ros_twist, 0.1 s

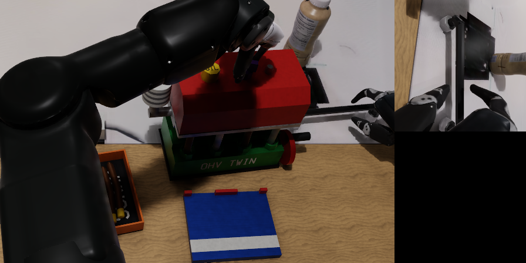R 606 -258 60, 60 44 -67, 70 12 70, 26, tips -1 92 171, -1 139 178, -14 100 120, -32 100 119, -50 103 119. L 532 14 228, 0 0 -100, 81 -59 0, 40, tips -1 94 166, -5 149 175, 7 102 116, 26 106 115, 44 111 111. Camera 6 217 759, 60 -17 -78, -7 -98 16

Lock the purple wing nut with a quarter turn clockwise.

right_twist: {linear: {x: 0.000, y: 0.000, z: 0.000}, angular: {x: 0.00, y: 0.00, z: 0.00}}
right_gripper: {position: 0.031}
right_thumb: {thumb_x: 0.000, thumb_y: 0.000, thumb_z: 0.000}
right_index: {index_x: 0.000, index_y: 0.000, index_z: 0.000}
right_middle: {middle_x: 0.000, middle_y: 0.000, middle_z: 0.000}
right_ring: {ring_x: 0.000, ring_y: 0.000, ring_z: 0.000}
right_little: {little_x: 0.000, little_y: 0.000, little_z: 0.000}
left_twist: {linear: {x: -0.033, y: -0.007, z: 0.004}, angular: {x: 0.00, y: 0.00, z: 0.00}}
left_gripper: {position: 0.046}
left_thumb: {thumb_x: 0.000, thumb_y: 0.000, thumb_z: 0.000}
left_index: {index_x: 0.000, index_y: 0.000, index_z: 0.000}
left_middle: {middle_x: 0.000, middle_y: 0.000, middle_z: 0.000}
left_ring: {ring_x: 0.000, ring_y: 0.000, ring_z: 0.000}
left_little: {little_x: 0.000, little_y: 0.000, little_z: 0.000}
